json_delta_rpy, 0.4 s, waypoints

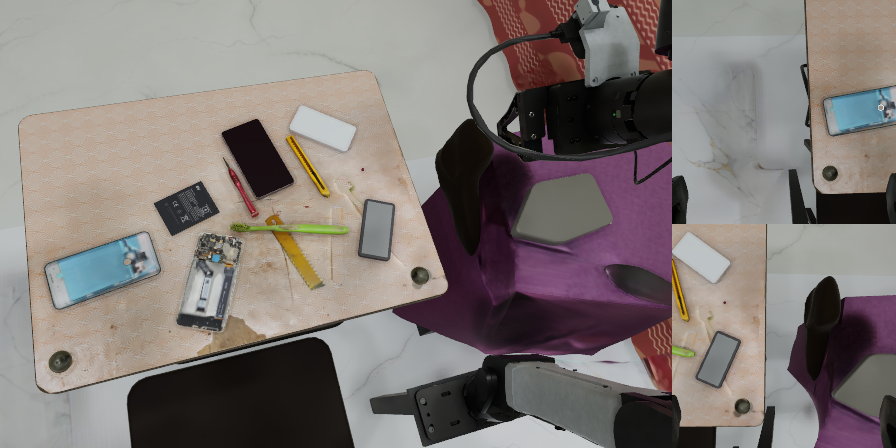R 278 -354 321, 49 -1 -87, 2 -100 2, 98. L 270 351 310, 44 0 -90, 0 -100 0, 98. Camera 62 1 728, 33 -21 -92, -25 -96 14

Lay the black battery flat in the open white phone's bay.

{"left": {"position": {"x": 9.7, "y": -20.4, "z": -18.5}, "rotation": {"roll": 1.0, "pitch": 2.2, "yaw": -5.2}, "grip": 0.85}}
